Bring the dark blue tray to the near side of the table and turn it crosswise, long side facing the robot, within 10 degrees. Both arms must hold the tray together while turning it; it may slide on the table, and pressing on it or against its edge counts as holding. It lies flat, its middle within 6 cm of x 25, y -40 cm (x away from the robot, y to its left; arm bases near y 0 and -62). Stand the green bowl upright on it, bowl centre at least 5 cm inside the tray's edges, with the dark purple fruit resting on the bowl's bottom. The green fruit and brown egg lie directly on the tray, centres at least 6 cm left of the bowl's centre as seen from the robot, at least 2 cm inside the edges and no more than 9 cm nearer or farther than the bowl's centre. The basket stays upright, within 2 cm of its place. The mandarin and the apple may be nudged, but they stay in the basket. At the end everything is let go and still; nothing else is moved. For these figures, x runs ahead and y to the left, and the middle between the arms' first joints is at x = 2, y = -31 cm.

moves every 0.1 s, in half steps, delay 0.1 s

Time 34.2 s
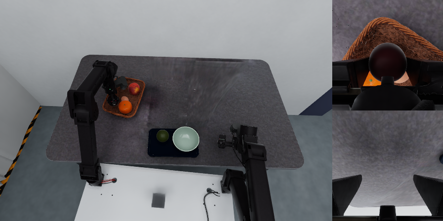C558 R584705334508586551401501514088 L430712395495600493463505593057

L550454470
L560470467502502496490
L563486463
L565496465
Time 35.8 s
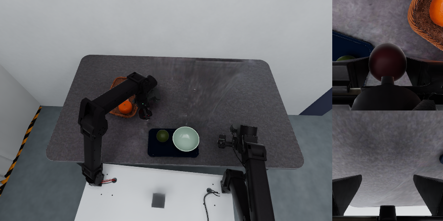C558 R584705334508586551401501514088 L477706369501600496465504594057

L566502469504500496490
L566502471
L566502473504500496490
L566502473506498496490
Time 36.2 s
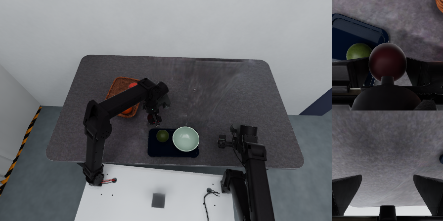C558 R584705334508586551401501514088 L489707362503600497466504594057

L566502471506498496490
L566500473506498496490
L566500473
L566500473
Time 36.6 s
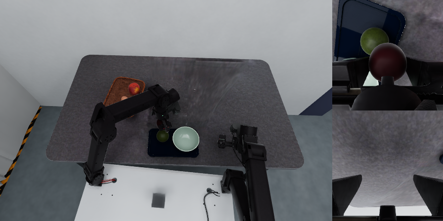C558 R584705334508586551401501514088 L502708356505600498466504594057

L564502473504500498490
L562502473
L562502473506500498490
L560508471506498498490
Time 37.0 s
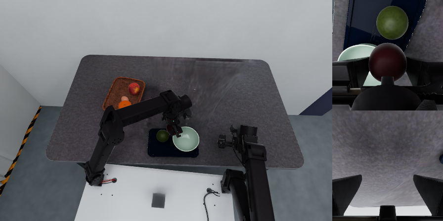C558 R584705334508586551401501514088 L515708349507600499467504594057

L562512473506498498490
L558524479506498498490
L551530484506500498490
L534522493506500498490
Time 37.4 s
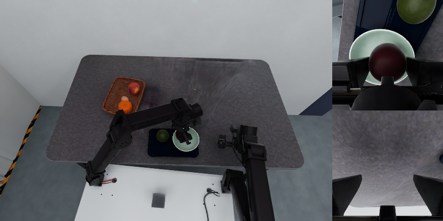C558 R584705334508586551401501514088 L526712343508600499467504594057

L522524502508498497490
L517526507508498497490
L512532505
L510528503
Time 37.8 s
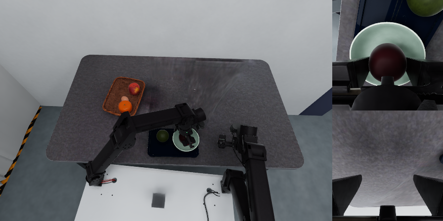C558 R584705334508586551401501514088 L529717342509600500467503594057

L510520503
L506518505
L504518506
L503518508
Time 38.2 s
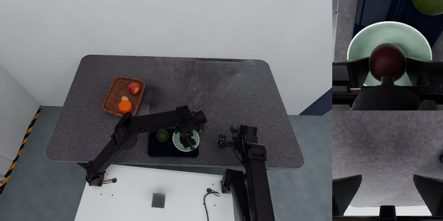C558 R584705334508586551401501514088 L530721341510600501467503594057

L503518508
L503514508
L503508508504500500515
L503504508504500500515
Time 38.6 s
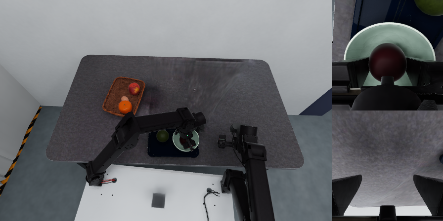C558 R584705334508586551401501514088 L531724341510600501467503594059

L500504506504500502510
L500504506
L500502506
L502500504
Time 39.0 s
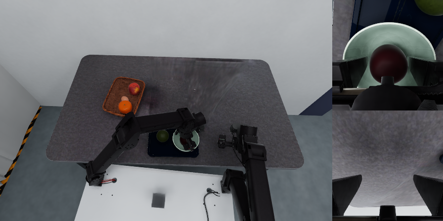C558 R584705334508586551401501514088 L531724342509600501466502594070

L502498504
hold
hold
hold
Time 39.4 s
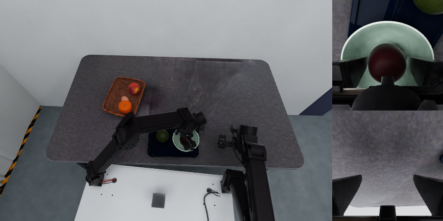C558 R584705334508586551401501514088 L531724342509600502466501594070

hold
L498478498
L494454498
L478440506500496500500
L467434513500490500500
L452450528500478500500
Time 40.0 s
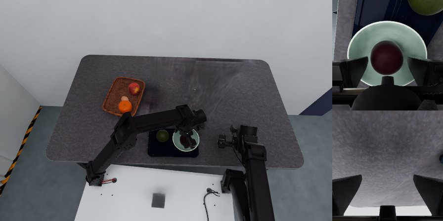C558 R584705334508586551401501514088 L529717343509600502465501594070

L443464537498470500500
L437480541498466502500
L437488541498466502500
L437494541500466502500
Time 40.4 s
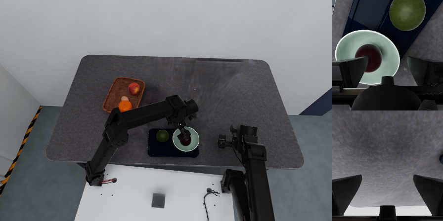C558 R584705334508586551401501514088 L519710350508600503449501586070

L439494543500466500500
L439496545502466500500
L439496545502466500500
L441496543502466500500
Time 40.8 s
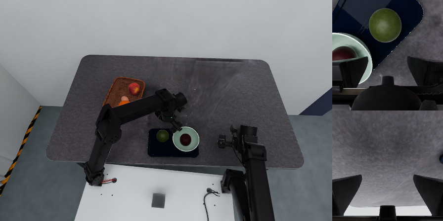C558 R584705334508586551401501514088 L507710358506600504431501573070

L441494543502466500500
L439494545502466500500
L439496545502466498500
L439496545502466498500
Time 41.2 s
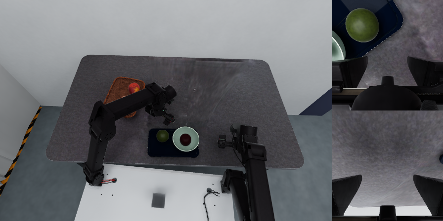C558 R584705334508586551401501514088 L495710366504600506417500556070

L439496543502466500500
L439496543502468500496
L439496543502468500500
L439494543504466500500
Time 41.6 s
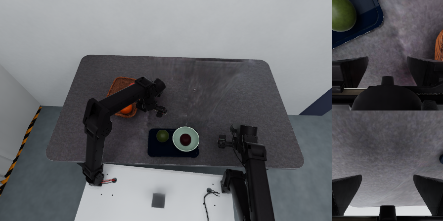C558 R584705334508586551401501514088 L484710375503600507407500537068

L439494543504466500500
L437494543504466500500
L437494543504466500500
L439494545504466498500
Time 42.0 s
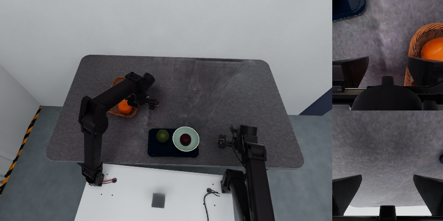C558 R584705334508586551401501514088 L472709383502600509401500516067

L439496545504466498500
L439498545504466500500
L441496545504468500500
L439498545504468500500
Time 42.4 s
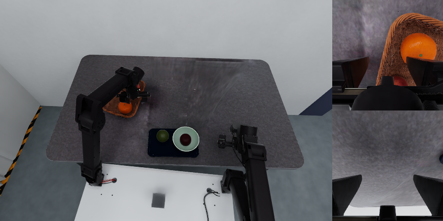C558 R584705334508586551401501514088 L461709392501599511400501494067

L437498541502466500500
L460498525502478500500
L466500521502482500500
L468502523502482500500
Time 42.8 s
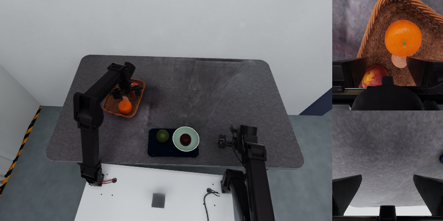C558 R584705334508586551401501514088 L451709399499599513403502477067

L462504525502480500500
L473502516500486500500
L483506513500490500500
L485510511500492500500
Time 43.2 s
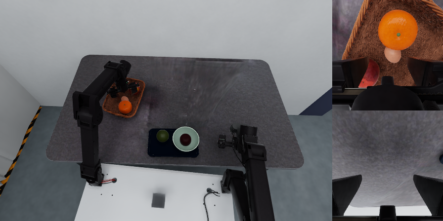C558 R584705334508586551401501514088 L446709403498599513406503467067

L483512509502492500500
L485508511502492500500
L489508509502494500500
L489510509502494500500
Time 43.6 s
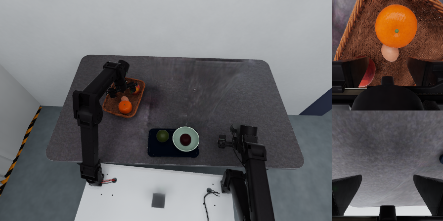C558 R584705334508586551401501514088 L444711404498599514407503463067

L487510511502494500500
L489510507
L492506503
hold
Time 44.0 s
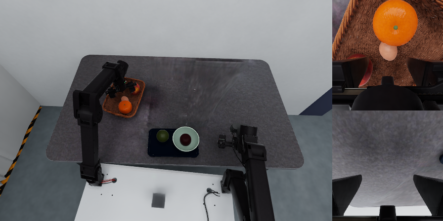C558 R584705334508586551401501514088 L443713406498599514408504461067

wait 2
L496526504
L495548508
L497544508
L499536508
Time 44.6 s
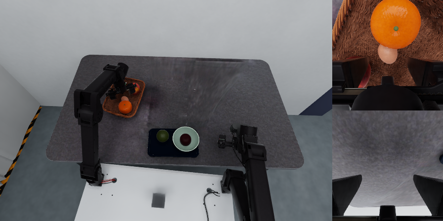C558 R584705334508586551401501514088 L442718407498599514408504460067

L499530508
L498530506
L498526504
L498520504
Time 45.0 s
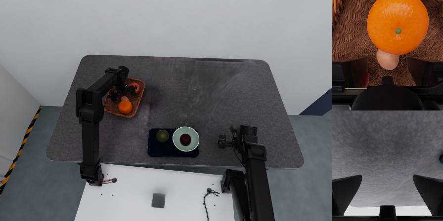C558 R584705334508586551401501514088 L442724408498599514408504460067

L498514502
L498514500
L498516500
L498518502
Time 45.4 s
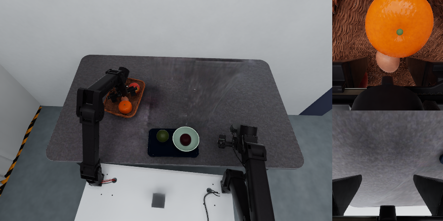C558 R584705334508586551401501514088 L442726408498599515409504460067

L500518502
L500512500
L500506500498500502467
L500502500498500502467
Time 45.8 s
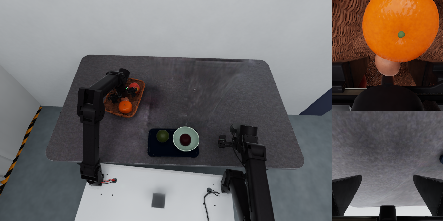C558 R584705334508586551401501514088 L442729409498599514409504460060

L500502498500500502481
L500500498500500500493
L500500500500500500493
L500500500500500500493
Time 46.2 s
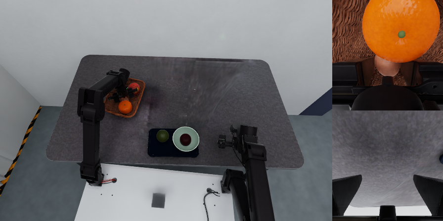C558 R584705334508586551401501514088 L442729409497599514409503460042

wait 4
L500476496
L500454494
L503430494
L505420494
L512426477500508500490
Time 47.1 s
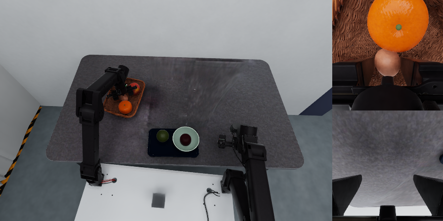C558 R584705334508586551401501514088 L442721408497599514409503460042

L517432466498514500490
L528448456498520500490
L536460447498522500490
L543478440498522500490
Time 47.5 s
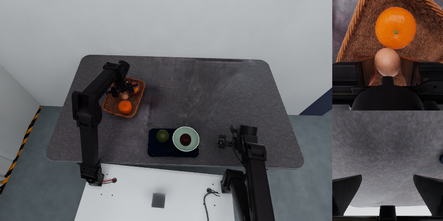C558 R584705334508586551401501514088 L446709402498599514406503467042

L545492438498522500490
L545500440500522498490
L544502444502522498490
L546502446502522498490
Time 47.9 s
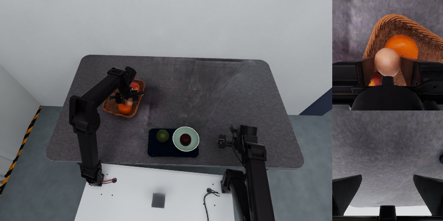C558 R584705334508586551401501514088 L454708389499599512402502480042

L548502444502522498490
L546502444502522498490
L546502444502522498490
L546502444502522498490
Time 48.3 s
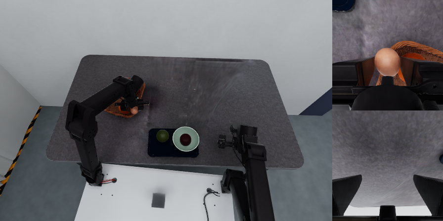C558 R584705334508586551401501514088 L462710377501599512400502494042

L545502442502522498490
L546502444502520498490
L546504444502520498490
L544504444502520498490
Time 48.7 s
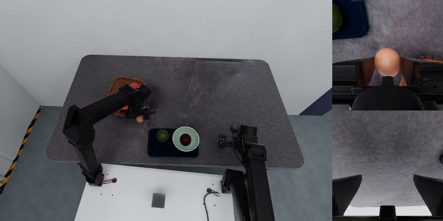C558 R584705334508586551401501514088 L471711365503599511400502508042

L544502444504518498490
L544502444504518498490
L544502444502518498490
L544504444502518498490
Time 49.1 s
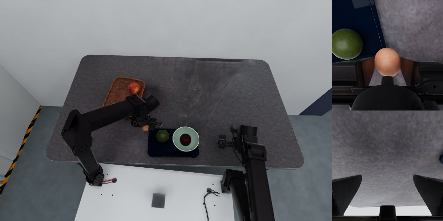C558 R584705334508586551401501514088 L480712354505599511402502522042

L543504442502518498490
L544506444504518498490
L544510446504518498490
L542522450504518498490
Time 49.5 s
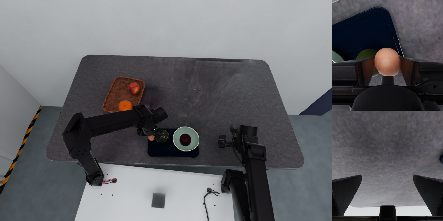C558 R584705334508586551401501514088 L488714342507599511406503535042

L537530459502516498490
L524524476502510498490
L515524489502506498490
L512528495502504498490
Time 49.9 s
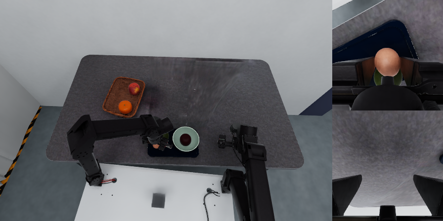C558 R584705334508586551401501514088 L494719334508599510410503544042

L508532497502504498490
L508524499
L508518499502504498490
L508514499
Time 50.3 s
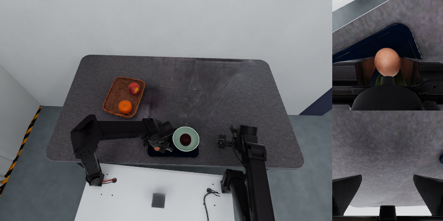C558 R584705334508586551401501514088 L495724333509599511411503545042

L504514502
L502514502
L502514502
L502514504
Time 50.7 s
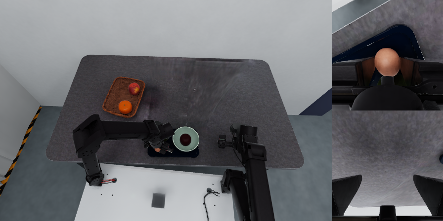C558 R584705334508586551401501514088 L495727333509599511411503546042

L502508504502502498515
L502502502502502498515
L502498502502502500510
hold
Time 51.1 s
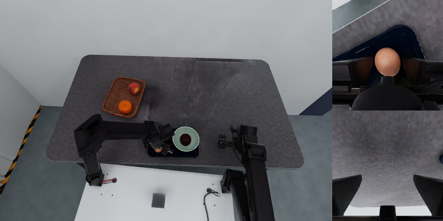C558 R584705334508586551401501514088 L496729333509599511411503546055

hold
hold
hold
hold
hold
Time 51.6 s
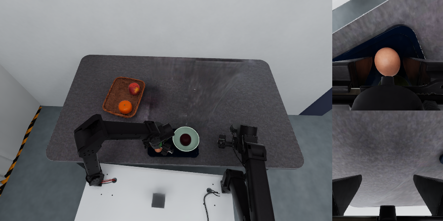C558 R584705334508586551401501514088 L496729333509599511411503546055

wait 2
L498480498
L496460496
L491442493
L485438489
L474440482498498500525
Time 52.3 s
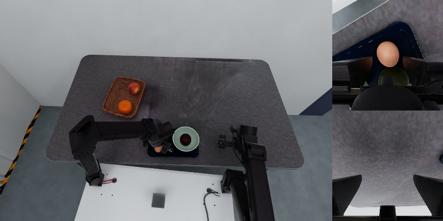C558 R584705334508586551401501514088 L495721333510599512412503547055

L468444481498498502525
L462452475498498502520
L456458472498498500509
L468478483498498502505
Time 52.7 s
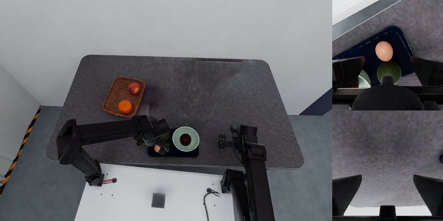C558 R584705334508586551401501514088 L490710329511599512412504548085

L485496491
L496504496
hold
hold
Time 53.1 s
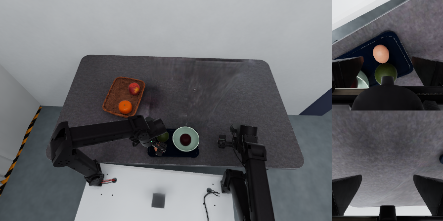C558 R584705334508586551401501514088 L487708328510599511412503547087

hold
hold
hold
hold
hold
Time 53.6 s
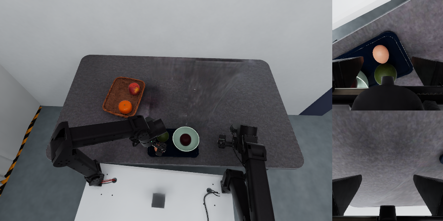C558 R584705334508586551401501514088 L487708328509599511412503547087

hold
hold
hold
hold
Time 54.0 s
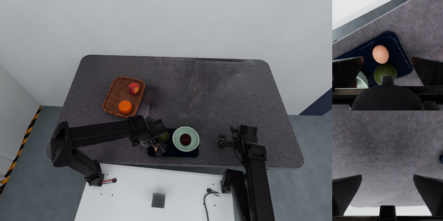C558 R584705334508586551401501514088 L487708327509599511412503547087

hold
hold
hold
hold
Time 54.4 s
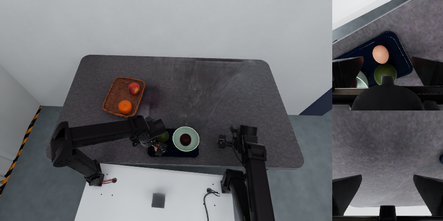C558 R584705334508586551401501514088 L487708327509599511412503547087

done
